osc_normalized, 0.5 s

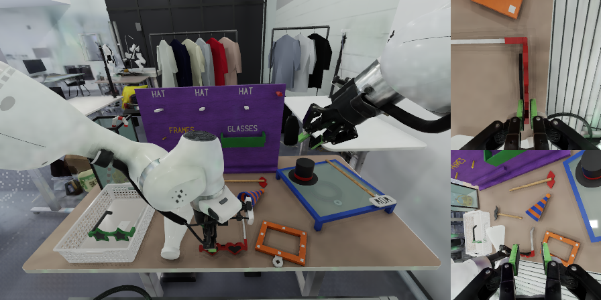R 401 -223 318, 41 46 -79, -1 -87 -50, 32. L 295 43 46, -1 -1 -100, -100 -1 1, 7. Camera -74 -17 558, 88 2 -48, 1 -100 -4

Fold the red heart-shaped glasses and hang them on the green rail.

[0.001, 0.083, 0.002, 0.000, 0.000, 0.000, 0.21, 0.006, 0.000, 0.181, 0.000, 0.000, 0.000, 1.00]
